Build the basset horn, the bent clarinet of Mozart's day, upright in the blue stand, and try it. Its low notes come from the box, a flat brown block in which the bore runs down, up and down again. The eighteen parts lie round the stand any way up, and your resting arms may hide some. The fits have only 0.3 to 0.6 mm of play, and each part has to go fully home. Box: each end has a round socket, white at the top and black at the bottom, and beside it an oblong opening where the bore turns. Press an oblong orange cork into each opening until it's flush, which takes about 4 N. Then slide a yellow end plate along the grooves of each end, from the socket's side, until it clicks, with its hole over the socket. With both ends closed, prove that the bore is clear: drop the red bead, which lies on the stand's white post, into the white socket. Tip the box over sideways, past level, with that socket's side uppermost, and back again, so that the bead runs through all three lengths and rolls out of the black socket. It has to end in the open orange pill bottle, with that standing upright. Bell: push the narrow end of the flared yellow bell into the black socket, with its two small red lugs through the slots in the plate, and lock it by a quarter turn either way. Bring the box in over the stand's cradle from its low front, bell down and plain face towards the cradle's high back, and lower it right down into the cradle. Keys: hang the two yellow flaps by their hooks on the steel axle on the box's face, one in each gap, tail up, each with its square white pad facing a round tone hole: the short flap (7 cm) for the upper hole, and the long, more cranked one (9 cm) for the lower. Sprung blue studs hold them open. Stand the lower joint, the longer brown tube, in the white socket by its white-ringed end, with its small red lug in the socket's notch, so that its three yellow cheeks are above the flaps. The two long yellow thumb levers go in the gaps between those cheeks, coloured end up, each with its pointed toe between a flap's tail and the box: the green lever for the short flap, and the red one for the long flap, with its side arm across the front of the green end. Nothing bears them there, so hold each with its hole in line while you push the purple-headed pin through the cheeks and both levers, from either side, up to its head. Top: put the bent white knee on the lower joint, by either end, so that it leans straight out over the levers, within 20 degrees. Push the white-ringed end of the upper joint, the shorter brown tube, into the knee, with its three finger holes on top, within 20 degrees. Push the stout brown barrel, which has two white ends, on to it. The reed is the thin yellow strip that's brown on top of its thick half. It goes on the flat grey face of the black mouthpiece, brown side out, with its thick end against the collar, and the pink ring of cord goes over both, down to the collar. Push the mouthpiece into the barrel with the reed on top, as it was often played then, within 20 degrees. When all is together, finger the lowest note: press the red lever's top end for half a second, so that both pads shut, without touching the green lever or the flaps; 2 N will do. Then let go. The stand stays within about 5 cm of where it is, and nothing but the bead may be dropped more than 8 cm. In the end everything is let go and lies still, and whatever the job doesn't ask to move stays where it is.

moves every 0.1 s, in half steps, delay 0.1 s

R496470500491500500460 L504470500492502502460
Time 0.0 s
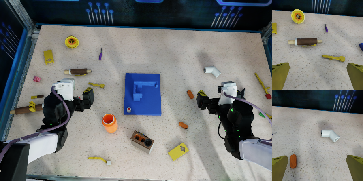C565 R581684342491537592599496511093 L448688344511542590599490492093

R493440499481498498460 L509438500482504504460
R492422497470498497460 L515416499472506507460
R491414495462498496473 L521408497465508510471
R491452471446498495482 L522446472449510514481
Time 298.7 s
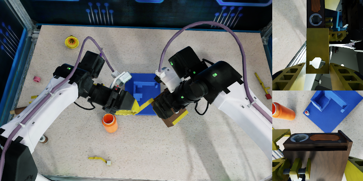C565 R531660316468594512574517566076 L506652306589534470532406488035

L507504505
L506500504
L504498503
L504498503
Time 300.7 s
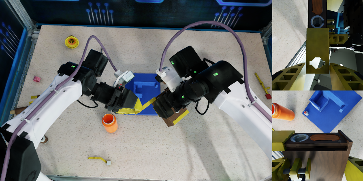C565 R532660317468594512574517565076 L508653307588534468533406489035

L497502495
L501500493
L497500495
L494502496
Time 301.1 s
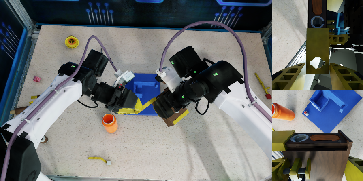C565 R532660317468594512574517565076 L508653307588534468533406489035

L495502498
L495500498
L495500498
L495500498
L495500498
L495500498
L495500498
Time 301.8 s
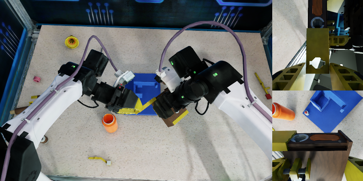C565 R531660317468594512574517565076 L509653307588534468533406489035

L496500497
L496500497
L498498496
hold
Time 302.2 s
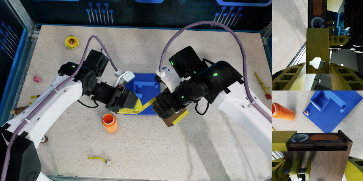C565 R531660317468594512574517565076 L508653307588535468533406488035

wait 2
L504500500
L509502505
L509502505500502500490
L511502510
L513504514
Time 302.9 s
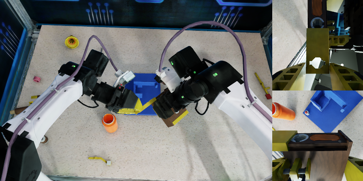C565 R531660317468594512574517565076 L509653308588534468532406488035

L511504510
L510502506
L507502505
L507502505
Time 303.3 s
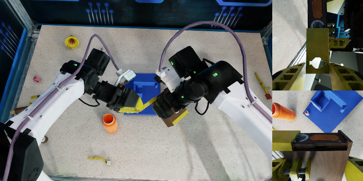C565 R531660317468594512574517565076 L509653308588534467532406488035

L507502505
L507502505
L506502504
L506502504
L504502503
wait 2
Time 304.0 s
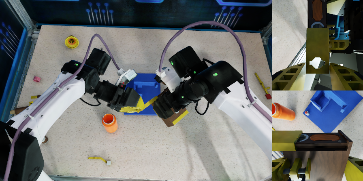C565 R531660317468594512574517565076 L510653309588534467532406488035

hold
hold
L500500500500500500514
L500500500500500500509
L490498503500500500508
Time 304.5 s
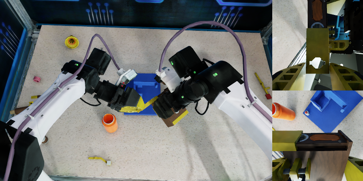C565 R531660317468594512574517565076 L510653309588534467532406488041

L481496507
L473496509
L469496504
L466498503494498501500
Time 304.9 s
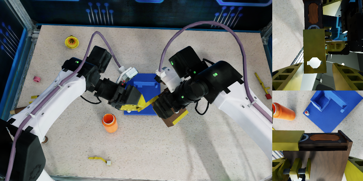C565 R531660317468594512574517565076 L510652310588534467531406485044

L467496500494498501500
L468496498494498501500
L470496497494498501500
L471496499492500502500
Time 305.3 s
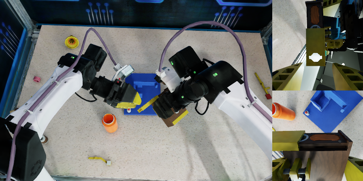C565 R531660317468594512574517565076 L507651312588535468531406485044

L476498496492500502500
L480502494492500502500
L484502490492498502500
L485502492492498502500
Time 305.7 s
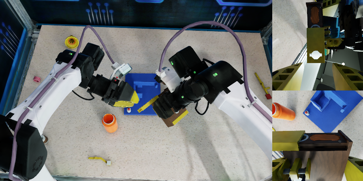C565 R531660317468594512574517565076 L505651312588535468531406484044

L486502494492498502500
L486502494492498502500
L488502494494498501500
L491502495
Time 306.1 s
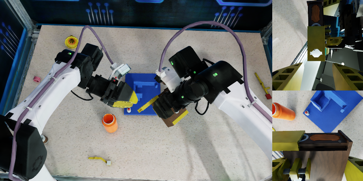C565 R531660317468594512574517565076 L504651312588535468532406486044

L496502495
L497502495
L500502496
hold
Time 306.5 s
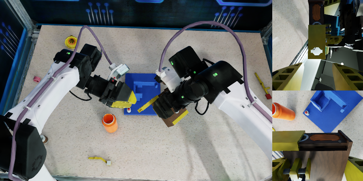C565 R531660317468594512574517565076 L504651312588535467532406487044

L499502498
L499502498
hold
hold
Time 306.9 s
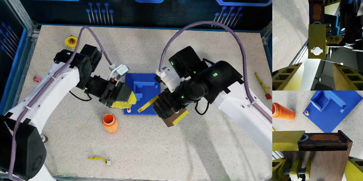C565 R531660317468594512574517565076 L504651311588534467532406488044

hold
hold
hold
R509498478498510510490 L514478515504502505460
R521494456497520521490 L529456528511504510460
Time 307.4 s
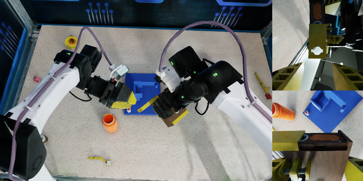C565 R531660317468594512574517565076 L503651311588534467532406488033

R519492457497518521490 L530456530511504510479
R510476462500520531490 L536452529512502516500
R496472473503522539490 L540458523508500525500
R496486469499522538490 L544456528507498528500
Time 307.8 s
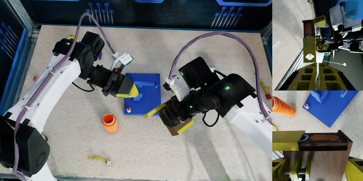C565 R536661309465593513578522558076 L507642317588537469532408479000

R492486466497522539490 L549452519508492531500
R485482474498522546490 L550454511507488537500
R482482480498520543490 L546462507507486537500
R482482480498520547490 L547472500504478540500
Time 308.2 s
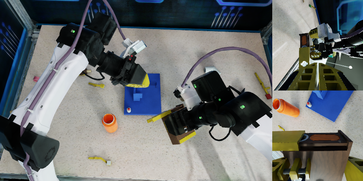C565 R539662302455588515581533548076 L515631319584548473541413472000

R479482479498522552490 L544486490499470545500
R476482478496524555490 L538506482496464546500
R473476480493522559490 L535518481496460546500
R467468487493520563490 L521534483494458543500
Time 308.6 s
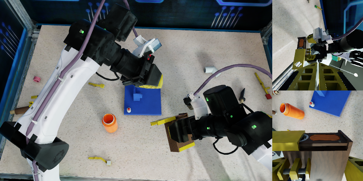C565 R540664297444581518580548535076 L523627314576561478557421476000

R467466491493518563490 L508534485499458538500
R465460492493516563490 L499516498506466526500
R462456494494512565490 L500490513514476511500
R462452499492510566490 L501474521521482501500
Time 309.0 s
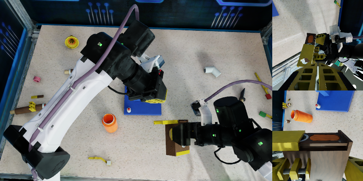C565 R539665293430568521571567521076 L525636308564574480574434491000

R461450503490506567490 L503472521519486498500
R462446509490502567490 L504472518519490498500
R461442512492498566490 L503472516519492498500
R459440520492494566490 L504474513518494496500
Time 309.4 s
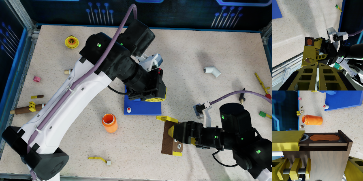C565 R536665293418552522555584506076 L524635310563576484576435493000

R460440524494490561490 L506478508513496496500
R467446523497488550490 L504484505509498496500
R474452519502486541490 L504494503
R477456513506486535490 L504502503
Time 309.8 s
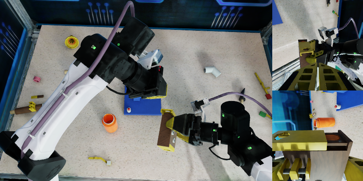C565 R532662297409535520535593496076 L525632311565575491575434490000

R481462511508486530490 L503504501
R485470510508486525490 L503504501
R486472509507486523490 L503504501
R486476509507488523490 L503504501
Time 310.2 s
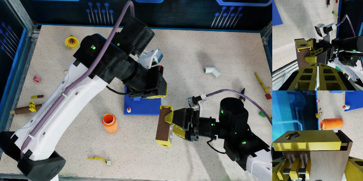C565 R530660301405527518527596494076 L525632311565575491575434490000

R490476503510488520490 L503504501
R494474496510490515490 L503504501
R497474493511490513490 L503504501
R497476493512490512490 L503504501
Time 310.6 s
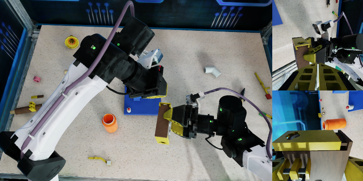C565 R529660302404523517522597492076 L525632311565575491575434490000

R497478493511490510490 L501504502
R497478493511490510490 L501504502
R497484495511492508490 L502504499
R498488496508494507490 L502506499
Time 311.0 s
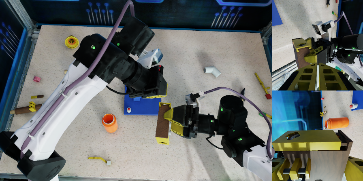C565 R529659302403520515520598495076 L525632311565575491575434490000

R499494498506498504490 L500506500
L500506500
L500504500
L500506500
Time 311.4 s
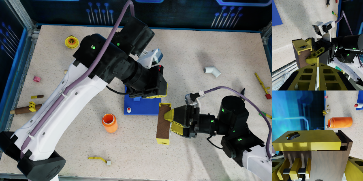C565 R528657301402518513517598498076 L525632311565575491575434490000

L500504500
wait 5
L502506499
R500500500 L502512499
L502518499
L504522498
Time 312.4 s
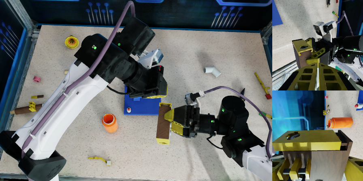C565 R528657301402517513517598498076 L525633311565576491575435491000

L504518498
L505510497505500496500
L505506496505500493500
L505498493507500492500
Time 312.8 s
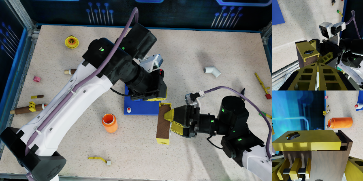C565 R528657301402518514517598498076 L526640312563577488577436493000

L504490489509500491500
L504480489509500491500
L501480488509500491500
L500484491509498491500
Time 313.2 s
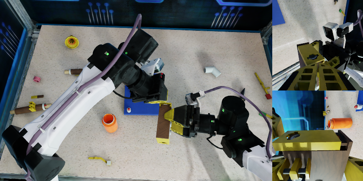C565 R529657302403518514518598498076 L527644312563577488577436492000

L499490489507498492500
L501488488507498492500
L502488490507498492500
L502490490506498495500
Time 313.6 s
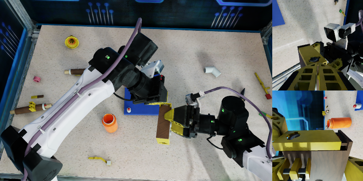C565 R529658301403519514518598497076 L527646312564576489576436492000

R498492501504498503490 L501496488505498496500
R498486501506496504490 L499500489504498498500
R496482502509496505490 L496506487501498502500
R496478502512496506490 L492502488502498504500
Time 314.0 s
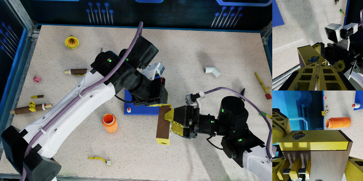C565 R529658301403519514519598496076 L528649311564576488576435492000

R496474500514494506490 L490508489502496504500
R495468503517494507490 L489516490501496506500
R495466503520494508490 L488522488500496509500
R494462501521494507490 L488528488496496511500
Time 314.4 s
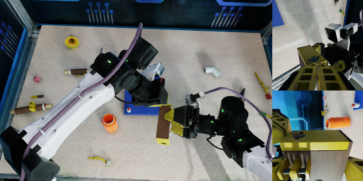C565 R529659301403519514519598495076 L528649311564576489575435491000

R494460501522492509490 L487532486497496512500
R495458503524492508490 L485534487495496513500
R493456503525492510490 L485530487495496513500
R493454503527492509490 L485528487497496512500
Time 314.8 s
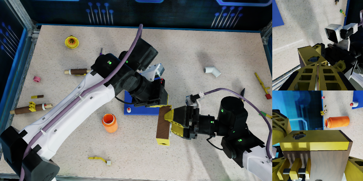C565 R529659301403520514519598494076 L528650311564576489575435491000

R493460503522494509490 L488524488496496511500
R495466503520494508490 L488520488498496510500
R495472503516494506490 L490516489500496509500
R497478504513496505490 L490512489499498507500
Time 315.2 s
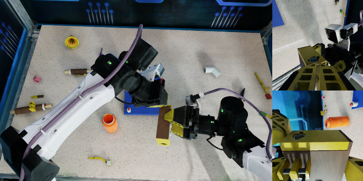C565 R529659301403520514519598493076 L528650311564576489575435491000

R496484502511496504490 L493508490500498504500
R496486502509496505490 L493506490
R496486502509496505490 L493506490
R496486502509496505490 L493506490
R496486502509496505490 L493506490
R496486502509496505490 L493506490
R496486502509496505490 L493506490
R496486502509496505490 L493506490
R497486504508498503490 L494508492500498504500
R497488504508498503490 L495508494
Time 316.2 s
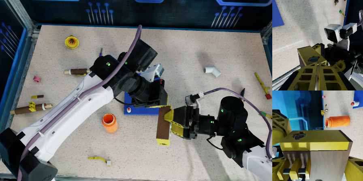C565 R529659301403519513519598494076 L528650311565576490575435491000

R498490505507500501490 L495510494498500505500
R498490505507500501490 L496510495496500506500
R499490503507500501490 L498508496
R499490503507500501490 L498508496
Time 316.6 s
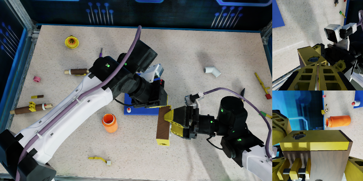C565 R529659301403519513518598494076 L527650311565576492575435491000

R499490503505500502490 L498508496
R499490503505500502490 L498508496
R499490503505500502490 L498508496
R499490503505500502490 L498508496
R499490503 L498508496
R499490503 L498508496
R499490503 L498508496
R499490503 L498508496
R522494500508500498490 L475494508500500504514
R545496496509502496490 L453480518504502505512
R539498494518502491490 L441508529511506514509
R521502488521502488490 L431540537516510523500
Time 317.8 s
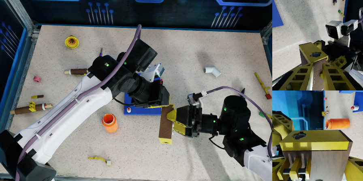C565 R532657303403517516518598503076 L526649310564577491576436490012

R499524480510498484490 L444548549523512520500
R493558481498502477490 L451562555526516521500
R494574487491508473490 L453570558527520520500
R499576494491512473490 L455562559527520518500
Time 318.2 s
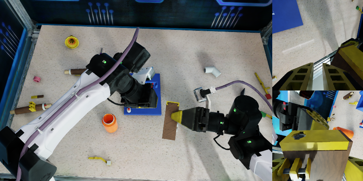C565 R532650302402513518518594530076 L517658312551586491584448482012

R503578496492516470490 L453562560527520518500
R504582498492516469490 L453560560529522519500
R504584498490516469490 L457556558526522516500
R505588497489518468490 L455558559526524516500
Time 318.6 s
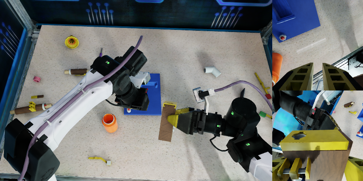C565 R530649302403514522523585547076 L510669315538592492588462470012

R506590499490518465490 L453560563526526516500
R510590497488518466490 L455556559525524515500
R510594497489518463490 L459558558524524513500
R513596498489518463490 L464554555522522509500
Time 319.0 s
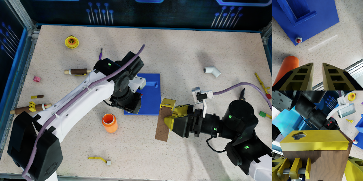C565 R528649303405515527529575559076 L502680317525597492587474458012

R512596497487518464490 L468548553520518508500
R513596496489518463490 L480544552519512502500
R515598495488518461490 L491538551516506497500
R516600497486518462490 L498532547514504493500
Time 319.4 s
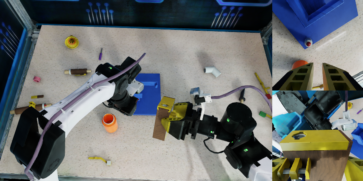C565 R527648303407516532535563569076 L498688318518598493584481450012

R518604496481518465490 L503524547514502491500
R519604498486518462490 L502512546514500491500
R518604496493518457490 L501504544514498491500
R518604496500520453490 L501498544514498491500
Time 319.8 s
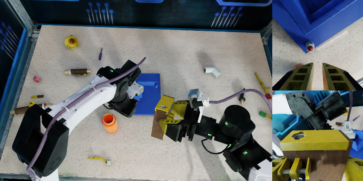C565 R526648304409517537540551576076 L498692319517598493584482448012

R520604495504520449490 L500498542512498492500
R523606498506522448490 L499498540512498492500
R527608500507522446490 L499496540512498492500
R529610501509524445490 L500498533510498493500
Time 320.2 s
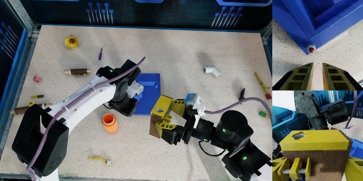C565 R524647303411517543546529584076 L497692321518598495584482448012

R532612502508524443490 L504498522506500495500
R534612501510524442490 L505498511
R536614501509524440490 L504498505
R538614501509524440490 L504496503
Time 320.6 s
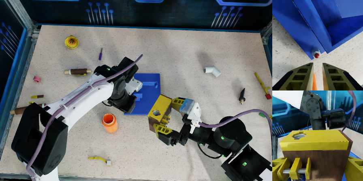C565 R524645303416516551552503585076 L497693324520598498584482448012

R540616501508524438490 L501496502
R541618502510526438490 L501496502
R543618502509526436490 L501496502
R541622502497524444490 L501496502
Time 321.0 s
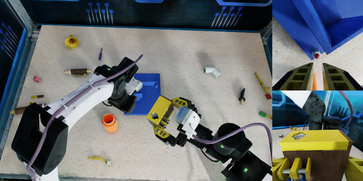C565 R524643303420515558555478581076 L497693324520598498583482448012

R542622504486522451490 L501496502
R540624505476520460490 L501496502
R537626502471518463490 L501496502
R535624499468516466490 L502496504
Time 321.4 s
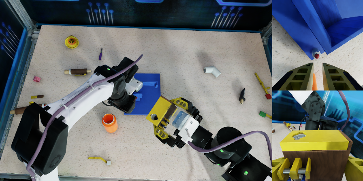C565 R525643303424515563556466576076 L497693324520598498583482448012

R535624499468516466490 L502496504
R530614497469514468490 L502496504
R525592497474512475490
R518564496480508481490
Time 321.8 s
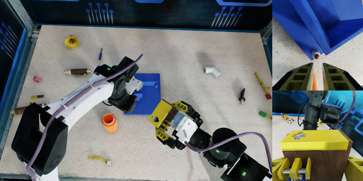C565 R527651304428524565557466575076 L497692324520598499583482448012

R513548494482504486490
R508536494486502489490
R504526494488500493490
R502516495492500497490
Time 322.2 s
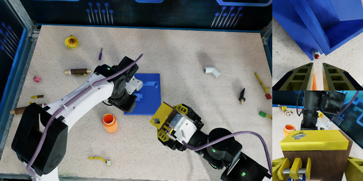C565 R529657303432532566557466575076 L497692324520598499583482448012

R498508496
hold
hold
hold
